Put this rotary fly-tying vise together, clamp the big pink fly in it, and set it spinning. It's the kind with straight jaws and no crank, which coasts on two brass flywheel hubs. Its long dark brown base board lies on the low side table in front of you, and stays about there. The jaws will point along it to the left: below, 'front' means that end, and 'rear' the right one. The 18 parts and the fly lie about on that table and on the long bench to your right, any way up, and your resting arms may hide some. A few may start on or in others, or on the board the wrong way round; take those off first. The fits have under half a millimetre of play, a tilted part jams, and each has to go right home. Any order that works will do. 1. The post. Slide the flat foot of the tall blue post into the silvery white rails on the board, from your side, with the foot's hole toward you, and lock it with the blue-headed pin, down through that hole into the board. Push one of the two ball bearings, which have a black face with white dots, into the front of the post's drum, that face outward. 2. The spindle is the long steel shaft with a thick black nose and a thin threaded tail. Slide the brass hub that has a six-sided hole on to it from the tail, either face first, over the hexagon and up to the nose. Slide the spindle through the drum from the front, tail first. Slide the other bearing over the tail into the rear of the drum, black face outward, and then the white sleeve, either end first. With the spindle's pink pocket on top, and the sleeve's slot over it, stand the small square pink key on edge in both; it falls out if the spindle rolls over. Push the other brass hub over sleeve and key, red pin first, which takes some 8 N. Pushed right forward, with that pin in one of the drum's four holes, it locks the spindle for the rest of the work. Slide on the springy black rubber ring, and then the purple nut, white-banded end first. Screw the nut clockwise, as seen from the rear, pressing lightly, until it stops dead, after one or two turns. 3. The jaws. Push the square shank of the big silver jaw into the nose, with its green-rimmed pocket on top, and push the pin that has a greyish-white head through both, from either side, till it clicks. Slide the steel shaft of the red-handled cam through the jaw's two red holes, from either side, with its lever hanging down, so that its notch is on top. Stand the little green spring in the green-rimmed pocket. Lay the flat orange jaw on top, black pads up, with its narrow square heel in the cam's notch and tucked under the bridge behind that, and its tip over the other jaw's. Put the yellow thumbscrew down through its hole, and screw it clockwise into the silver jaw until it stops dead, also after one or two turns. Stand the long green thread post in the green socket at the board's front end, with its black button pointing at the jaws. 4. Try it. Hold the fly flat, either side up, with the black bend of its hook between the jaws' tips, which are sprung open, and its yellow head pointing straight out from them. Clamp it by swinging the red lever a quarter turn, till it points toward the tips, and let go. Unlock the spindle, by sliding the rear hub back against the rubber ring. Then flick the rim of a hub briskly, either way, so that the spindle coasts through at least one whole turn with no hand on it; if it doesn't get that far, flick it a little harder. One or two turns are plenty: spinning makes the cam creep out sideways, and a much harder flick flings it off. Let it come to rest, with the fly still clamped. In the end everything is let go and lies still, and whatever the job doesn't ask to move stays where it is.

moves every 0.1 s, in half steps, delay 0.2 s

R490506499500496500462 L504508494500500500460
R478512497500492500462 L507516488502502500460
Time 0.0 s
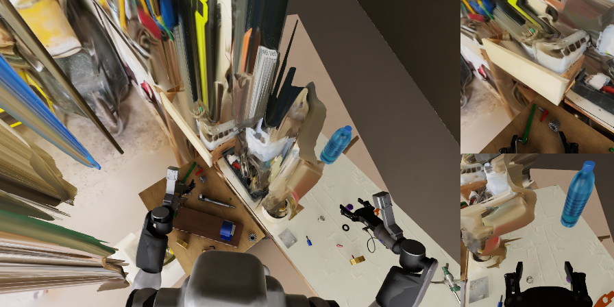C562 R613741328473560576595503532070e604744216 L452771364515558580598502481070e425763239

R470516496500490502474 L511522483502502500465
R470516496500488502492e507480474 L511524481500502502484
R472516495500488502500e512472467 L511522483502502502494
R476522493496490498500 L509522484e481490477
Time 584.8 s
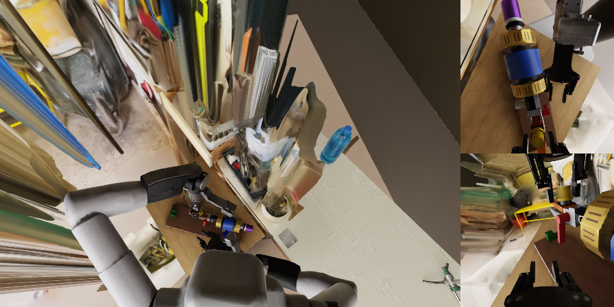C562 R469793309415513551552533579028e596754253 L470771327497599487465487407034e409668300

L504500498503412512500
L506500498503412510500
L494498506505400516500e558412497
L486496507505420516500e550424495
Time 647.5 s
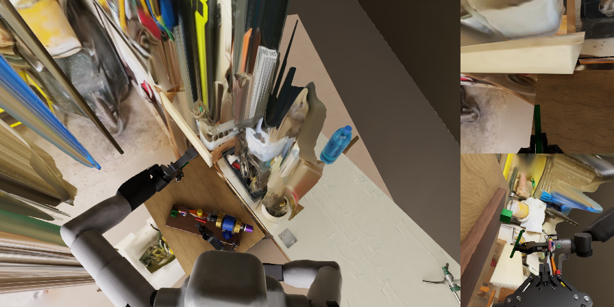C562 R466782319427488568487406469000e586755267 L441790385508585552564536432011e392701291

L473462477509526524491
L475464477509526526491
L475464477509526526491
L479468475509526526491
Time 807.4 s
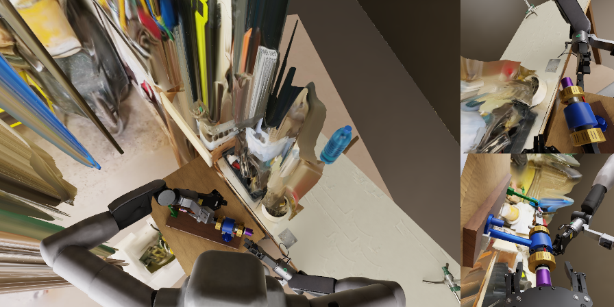C562 R516779300420482557492409460070e619729250 L499758333579560508466555423000e384697280

hold
hold
hold
hold
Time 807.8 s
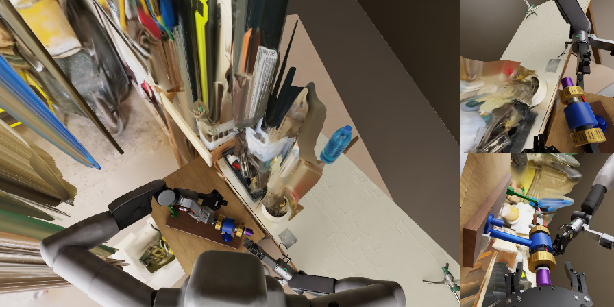C562 R516779300420482557492409460070e619729250 L499758333579560508466555423000e384697280

hold
hold
hold
hold
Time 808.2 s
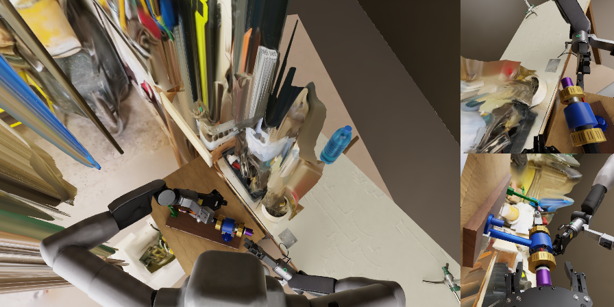C562 R516779300420482557492409460070e619729250 L499758333579560508466555423000e384697280

hold
hold
hold
hold
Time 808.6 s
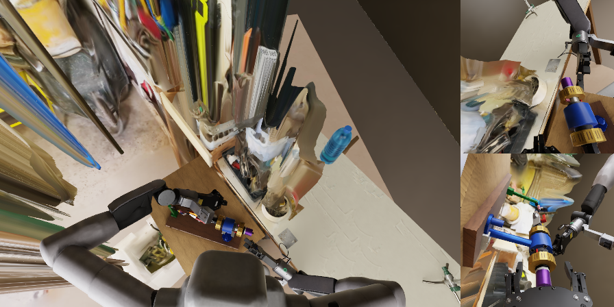C562 R516779300420482557492409460070e619729250 L499758333579560508466555423000e384697280

hold
hold
hold
hold
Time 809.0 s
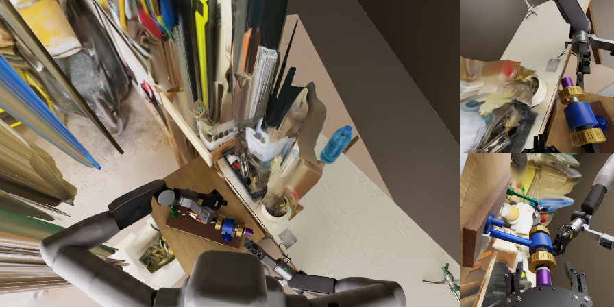C562 R516779300420482557492409460070e619729250 L499758333579560508466555423000e384697280

hold
hold
hold
hold
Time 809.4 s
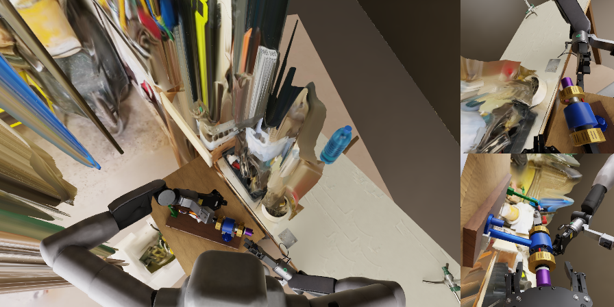C562 R516779300420482557492409460070e619729250 L499758333579560508466555423000e383697279

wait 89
L470470498500500500540
L440442495500500500540
L426422500504500500540
L426422498504500500539
L442434499502498498526
L458450502502498498513
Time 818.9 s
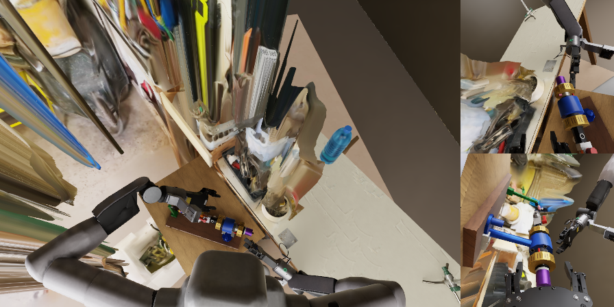C562 R516779300420482557492409460070e619729250 L487748331579561507465554423048e379695270

L480474501
L492488504
hold
hold
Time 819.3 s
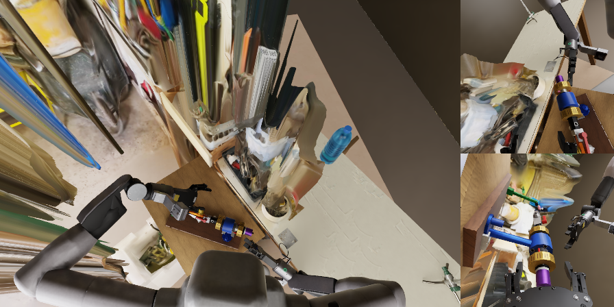C562 R516779300420482557492409460070e619729250 L480740331579561508466554423067e377694263

hold
hold
hold
hold
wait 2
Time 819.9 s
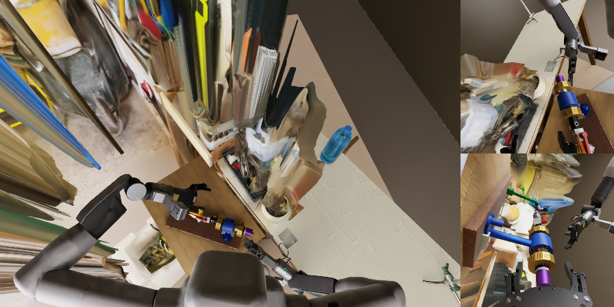C562 R516779300420482557492409460070e619729250 L480740331579561508466555424067e377694263

hold
hold
hold
hold
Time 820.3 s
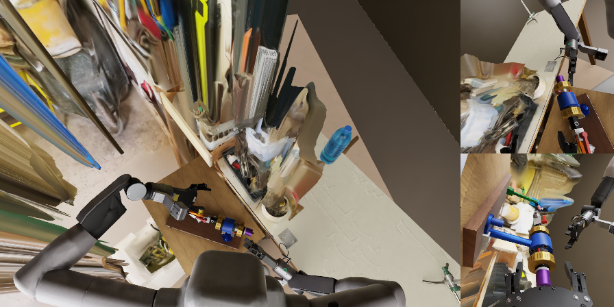C562 R516779300420482557492409460070e619729250 L480740331579561508466555424067e377694262

hold
hold
hold
hold
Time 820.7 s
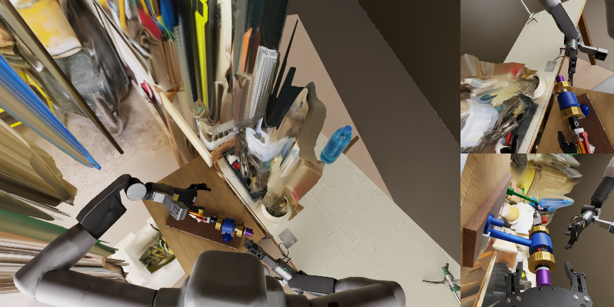C562 R516779300420482557492409460070e619729250 L480740331579561508466555424067e377694262

hold
hold
hold
hold
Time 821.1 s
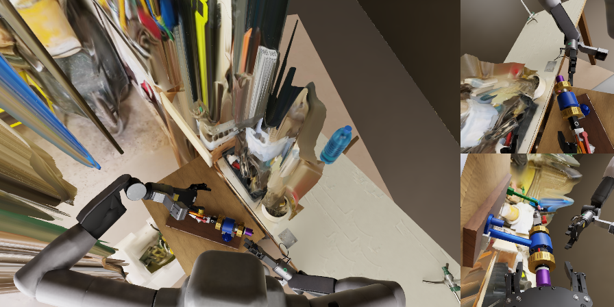C562 R516779300420482557492409460070e619729250 L480740331579561508466555424067e377694262

done
